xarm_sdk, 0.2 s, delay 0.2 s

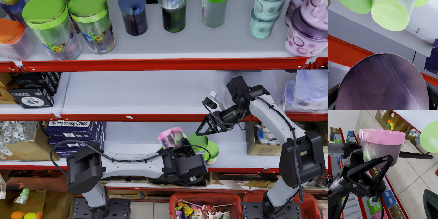R 228 -69 408, -25 79 -55, 46 -41 -79, 97. L 205 38 343, 82 5 -57, -30 89 -35, 83. Camera -250 -1 1339, 52 7 -85, 4 -100 -6
right.set_servo_cartesian([227.5, -68.6, 408.4, -125.0, -15.2, 28.1])
right.set_gripper_position(841)
left.set_servo_cartesian([204.9, 38.0, 342.9, -148.9, 47.9, -137.3])
left.set_gripper_position(715)

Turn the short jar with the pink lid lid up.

right.set_servo_cartesian([221.3, -62.4, 405.5, -123.4, -13.3, 27.2])
right.set_gripper_position(849)
left.set_servo_cartesian([202.4, 29.1, 347.5, -173.1, 63.9, -166.7])
left.set_gripper_position(656)
